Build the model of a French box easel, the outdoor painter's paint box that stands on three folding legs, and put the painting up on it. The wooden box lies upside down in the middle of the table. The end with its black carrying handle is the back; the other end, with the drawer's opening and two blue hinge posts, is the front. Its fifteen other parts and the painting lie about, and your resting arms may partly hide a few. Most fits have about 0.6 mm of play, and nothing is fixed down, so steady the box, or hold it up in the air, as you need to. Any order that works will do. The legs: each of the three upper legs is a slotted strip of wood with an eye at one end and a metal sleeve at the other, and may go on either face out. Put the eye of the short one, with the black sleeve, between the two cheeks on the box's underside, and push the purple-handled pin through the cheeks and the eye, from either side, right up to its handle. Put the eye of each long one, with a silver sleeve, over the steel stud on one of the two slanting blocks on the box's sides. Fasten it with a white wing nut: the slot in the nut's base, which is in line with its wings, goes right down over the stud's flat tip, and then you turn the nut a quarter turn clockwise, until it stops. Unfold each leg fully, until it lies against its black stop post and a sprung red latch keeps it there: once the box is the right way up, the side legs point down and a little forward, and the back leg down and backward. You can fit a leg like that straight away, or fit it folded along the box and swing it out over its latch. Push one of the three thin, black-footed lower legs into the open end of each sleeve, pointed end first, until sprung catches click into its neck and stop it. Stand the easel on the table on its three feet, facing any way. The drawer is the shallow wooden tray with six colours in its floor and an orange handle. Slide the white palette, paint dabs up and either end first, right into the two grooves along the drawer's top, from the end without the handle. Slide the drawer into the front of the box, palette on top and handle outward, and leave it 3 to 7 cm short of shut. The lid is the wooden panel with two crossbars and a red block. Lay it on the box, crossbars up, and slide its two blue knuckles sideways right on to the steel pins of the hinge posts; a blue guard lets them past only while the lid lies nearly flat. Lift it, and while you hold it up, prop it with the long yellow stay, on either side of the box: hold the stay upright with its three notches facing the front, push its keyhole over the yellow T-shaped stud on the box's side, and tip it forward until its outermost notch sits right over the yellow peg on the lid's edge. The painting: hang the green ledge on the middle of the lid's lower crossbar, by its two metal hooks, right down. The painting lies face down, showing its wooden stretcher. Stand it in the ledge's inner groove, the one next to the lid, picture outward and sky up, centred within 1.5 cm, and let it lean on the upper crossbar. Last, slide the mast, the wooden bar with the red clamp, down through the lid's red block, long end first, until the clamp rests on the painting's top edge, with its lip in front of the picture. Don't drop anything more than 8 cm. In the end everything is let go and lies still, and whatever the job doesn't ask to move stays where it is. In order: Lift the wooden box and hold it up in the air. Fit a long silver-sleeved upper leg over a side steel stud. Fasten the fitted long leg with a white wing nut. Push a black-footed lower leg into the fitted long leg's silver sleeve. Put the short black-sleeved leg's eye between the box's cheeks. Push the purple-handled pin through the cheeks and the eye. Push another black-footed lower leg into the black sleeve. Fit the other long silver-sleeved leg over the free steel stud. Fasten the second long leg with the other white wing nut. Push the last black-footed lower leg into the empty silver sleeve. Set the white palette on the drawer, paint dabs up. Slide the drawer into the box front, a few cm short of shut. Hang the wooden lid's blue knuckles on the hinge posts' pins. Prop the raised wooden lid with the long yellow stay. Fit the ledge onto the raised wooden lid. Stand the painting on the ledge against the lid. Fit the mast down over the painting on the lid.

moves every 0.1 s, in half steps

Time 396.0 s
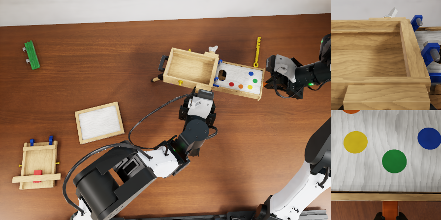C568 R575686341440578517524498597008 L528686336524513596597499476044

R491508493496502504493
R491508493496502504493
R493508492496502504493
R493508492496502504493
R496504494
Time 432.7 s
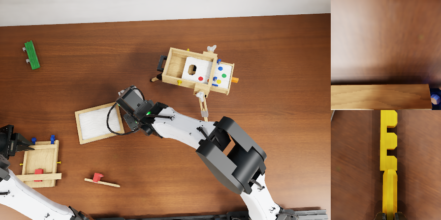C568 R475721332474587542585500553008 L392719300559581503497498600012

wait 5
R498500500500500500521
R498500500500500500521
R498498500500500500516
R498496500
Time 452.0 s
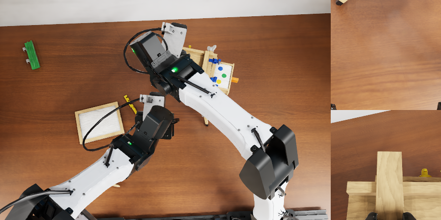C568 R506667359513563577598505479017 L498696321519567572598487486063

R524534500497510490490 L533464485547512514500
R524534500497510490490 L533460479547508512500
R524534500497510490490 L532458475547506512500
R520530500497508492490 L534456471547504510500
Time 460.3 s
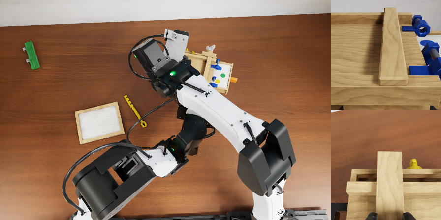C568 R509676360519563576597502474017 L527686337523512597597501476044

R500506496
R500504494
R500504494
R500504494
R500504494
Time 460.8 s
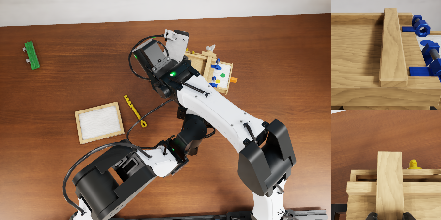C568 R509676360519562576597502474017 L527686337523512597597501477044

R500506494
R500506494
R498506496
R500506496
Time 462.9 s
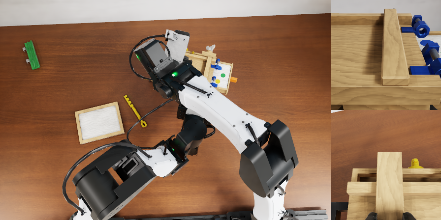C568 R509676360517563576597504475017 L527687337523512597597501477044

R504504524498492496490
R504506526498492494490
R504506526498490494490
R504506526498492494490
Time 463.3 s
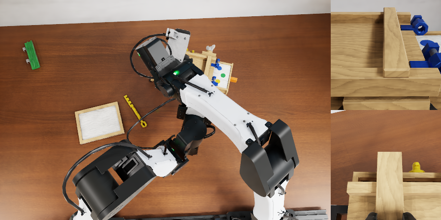C568 R509676361516563576597504477017 L527687337523512597597501476044

R504506524498494494490
R506506522499496492490
R506506524499498492490
R506508524499498492490
R506506524499500492490
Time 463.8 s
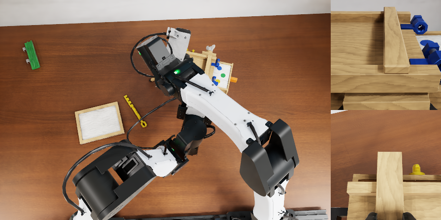C568 R509676361515564576597504477017 L527687337523512597597501476044

R506508524499500492490
R506506526499502492490
R504506524499500492490
R503506518500498494490
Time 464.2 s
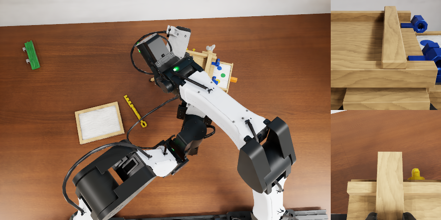C568 R510676362517564575597504475017 L527687337523512597597501477044

R503506516500498494490
R503506516500498494490
R503504516502498494490
R503504514
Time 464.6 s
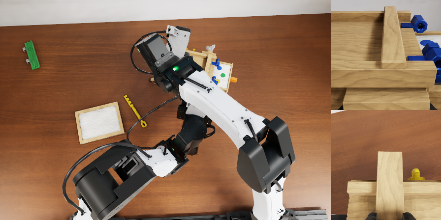C568 R509676363517564575597503475017 L527686337523512597597501476044

R503504514
R503504514
R503504512
R503506512
R503504512
R503504512
R503504512
R503504512
R503504512
R503504512
R503504512
R501502514502496498490
R501502514
R503502514502494498490
R500502504
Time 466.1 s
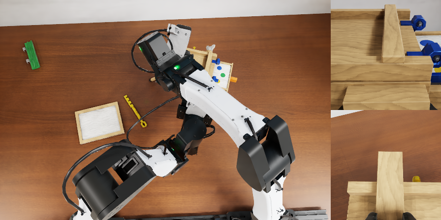C568 R510676364517563576597504475017 L527686337523512597597501476044

R500502504500498498490
R500504504
R500502506
R500502506
R500504506
R500504504
R500504506
R500502504
R500504504
R500502506
R502502506
R500502504
R500504504
R500502504
R502502506
R502502506
R504490504503500510490
R506476504506500522490
R510462503509500533490
R514452501509500543490
R516450499509500545490
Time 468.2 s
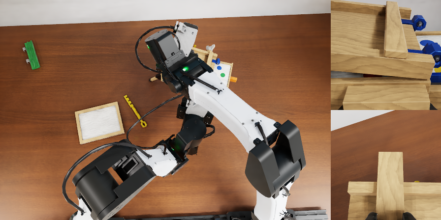C568 R511672364508562578595519476017 L527686337523512597597501476044

R518452499509498545490
R522454498509498543490
R524456496509498543490
R525460492509498541490
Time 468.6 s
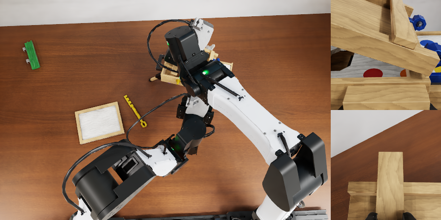C568 R514664364493557582588542478017 L527686337523512597597501476044

R527462490509500541490
R529466490509498539490
R529468490509498537490
R531472488509498537490
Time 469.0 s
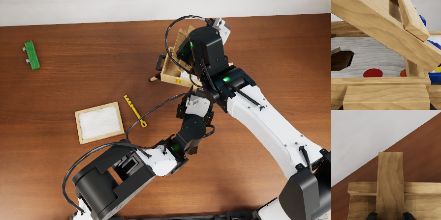C568 R518658363480549585575563482017 L527686337523512597597501476044

R531474488509498537490
R533476487509498535490
R533480487507498536490
R535482485507498534490
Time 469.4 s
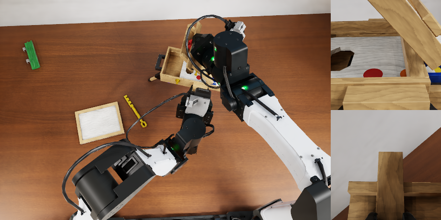C568 R523654361469538587559580486017 L526686337523512597597501477044

R537484485507500534490 L502500496
R535488485506500532490 L504500496
R533490485506500528490 L504500496
R529494488504502522490 L504502496
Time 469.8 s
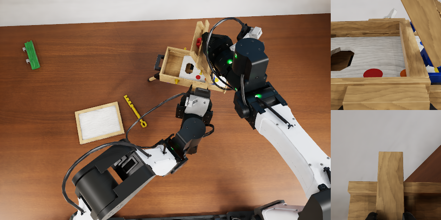C568 R528651360461527588542590491017 L526686338522512597597501478044

R519498491501502512490 L506500496
R517500491501504508490 L506500496
R519500491503504510490 L506500496
R523500490503504512490 L508500495
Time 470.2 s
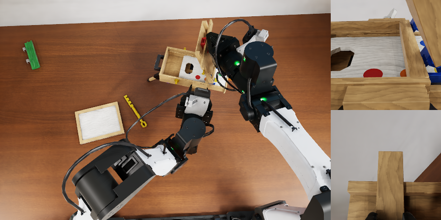C568 R530650359458522588534594493017 L526686338522512597598501478044

R523500490503506512490 L508500495
R521500490503506510490 L508500495
R515502491500506506490 L508500495
R512504493500506500490 L508500495
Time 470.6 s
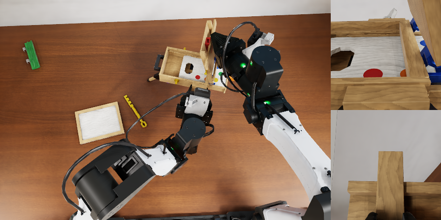C568 R532649359457518588528596495017 L526686338522512597598501478044

R508504493500506498490 L508500495
R508504493500506496490 L506500496
R508504493500506496490 L506500496
R508504493500506496490 L506500496
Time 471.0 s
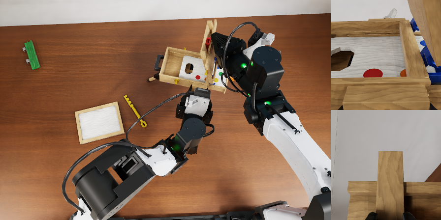C568 R533649359457517588527596495017 L526686337522512597598501478044

R506504496500506496490 L506500498
R506504496500506496490 L504500498
R504504498500506496490
R504502498
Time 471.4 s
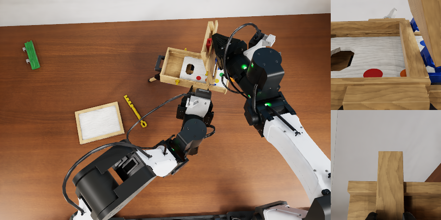C568 R533649358458517589528596494017 L526687337522512597598501478044

hold
hold
hold
hold
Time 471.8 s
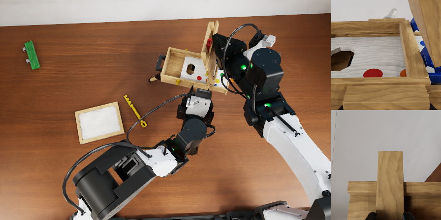C568 R534649358459518590529596494017 L527687337523512597597501477044

hold
hold
L498500502500500500520
L498500502500500500520
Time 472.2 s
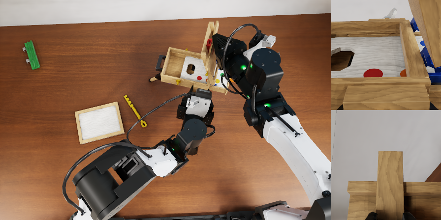C568 R534649358460518590529596494017 L527687337523512597597501477054

L498500502500500500518
hold
hold
hold
L492498479
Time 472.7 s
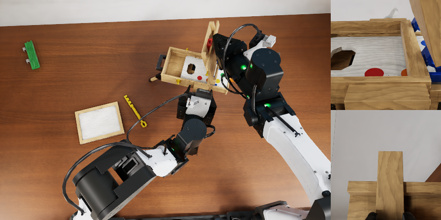C568 R534649358460518590529596494017 L527687337523512597597501477063

L489496459
L488490449
L495476462504498494500
L492474471504496494500
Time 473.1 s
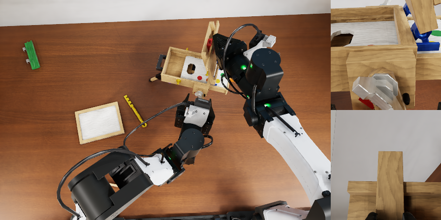C568 R534649358460518590529596494017 L526688330525513596597502474063

L488480475504494496500
L488480473504494496500
L490480477504494496500
L488480479502494496500
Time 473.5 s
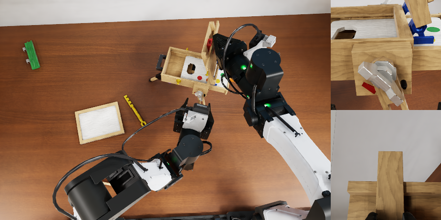C568 R534649358460518590529596494017 L525688326525513596597502474063

L491482481502494498500
L491482481502496498500
L490486479
L491488485
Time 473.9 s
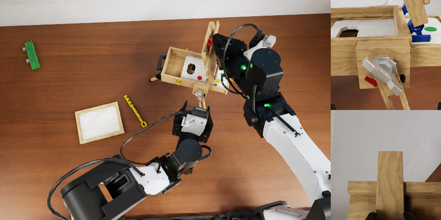C568 R534649358460518590529595494017 L524687323525513596597501474063

L493488490
L494488494502494498500
L496488496
L496488496
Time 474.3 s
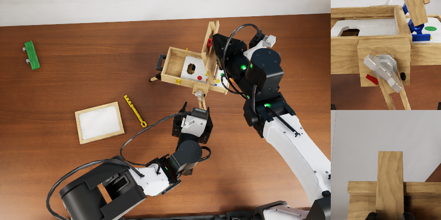C568 R534649358460518590529595494017 L524687323525513596597501475063

L496488496
L498488498
L498492498
hold
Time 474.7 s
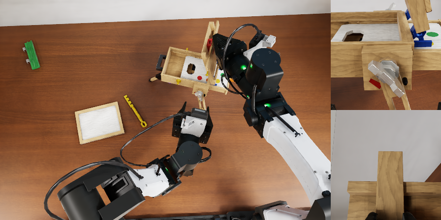C568 R534649358460518590529595494017 L523685322523512597597500477063

hold
hold
hold
hold
L497462484494500506464
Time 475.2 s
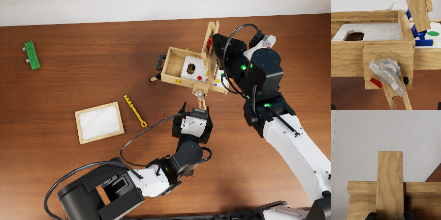C568 R534649358460518590529595494017 L523686322522514596597503477054

L493426466489498511464
L477412490487492511483
L466426527485486509500
L452474556477482514500
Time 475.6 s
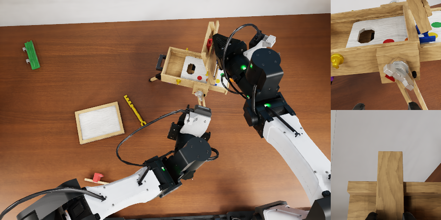C568 R534649358460518590529595494017 L518678319517530594596516478028

L441502569471482514500
L466498553482490503500
L474500548482494497500
L468514549474494502500
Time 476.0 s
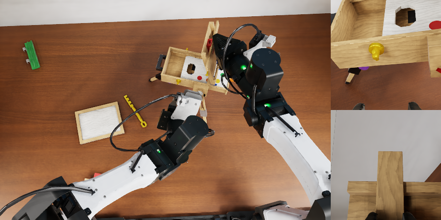C568 R534649358460518590529595494017 L509681326505544589596523483028

L469514546476492502500
L467520547476492498500
L461536545468490500500
L465538541472492500500
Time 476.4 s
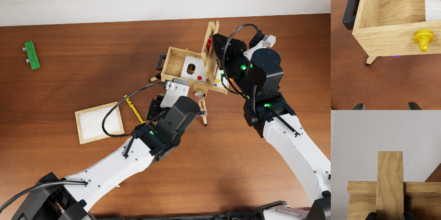C568 R534649358460518590529595494017 L500684331496558582596525486028

L465538541470490496500
L459542539466488497500
L469536536472490496500
L464538533471488492500
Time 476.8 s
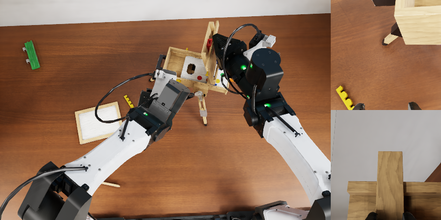C568 R534649358460518590529595494017 L492689334490570570596526489028

L456544527463486491500
L442550528459480489500
L442550528459478487500
L448548522459476483500
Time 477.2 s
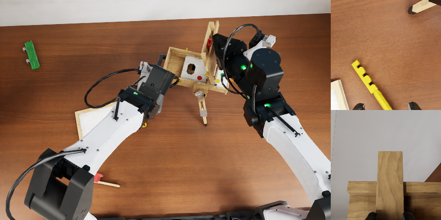C568 R534649358460518590529595494017 L481695336483584551597523494028

L449546520458474481500
L453544516460474479500
L457542511462472477500
L463540509462472475500
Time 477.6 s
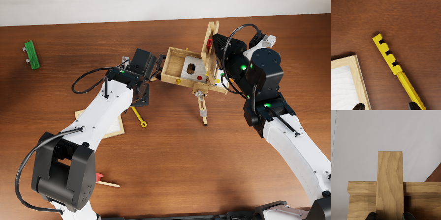C568 R534649358460518590529595494017 L471700336482595527598517504028

L464538507464470475500
L468536506464468473500
L472534502464466473500
L478530504466464473500
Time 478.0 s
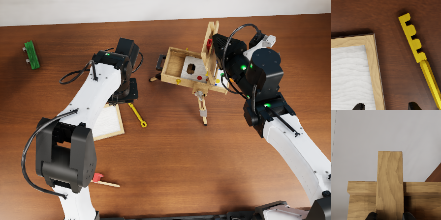C568 R534649358460518590529595494017 L464703334488599505598511517028

L482528505466464473500
L490526507468462470500
L495524510470462470500
L509520511470460470500
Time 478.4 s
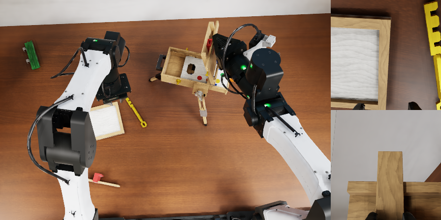C568 R534649358460518590529595494017 L461704333499599486594506533028

L519518515470458470500
L535516517476466476500
L542514519483474481500
L543512517489482485500
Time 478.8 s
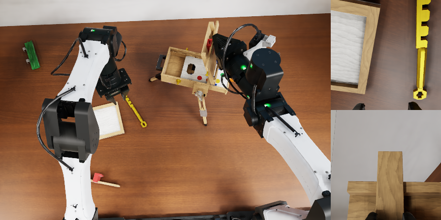C568 R534649358460518590529595494017 L464703335510596475589502546028

L539514515491486489500
L539516509491490491500
L535518507491492491500
L531518508491492491500
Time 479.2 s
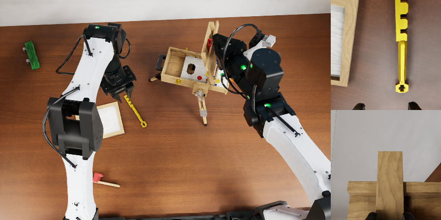C568 R534649358460518590529595494017 L468702336514596474587501550028

L527518508491492493500
L529520508491492493500
L527520506491494493500
L520522504491494493500
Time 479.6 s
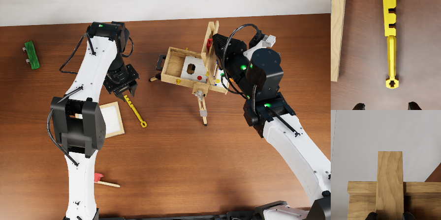C568 R534649358460518590529595494017 L471701336515595474586501551028

L514522505492496495500
L510522505494496494500
L510524505494496494500
L510524505494498494500
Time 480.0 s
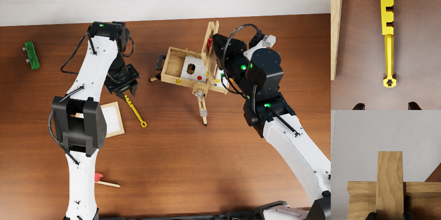C568 R534649358460518590529595494017 L471702337516595472585501552028

L508520503496498494500
L506510502
hold
hold
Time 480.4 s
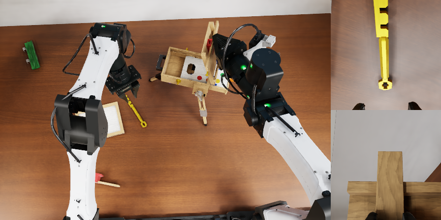C568 R534649358460518590529595494017 L472704337518594470585500553028

hold
hold
hold
L504528494
L507550487
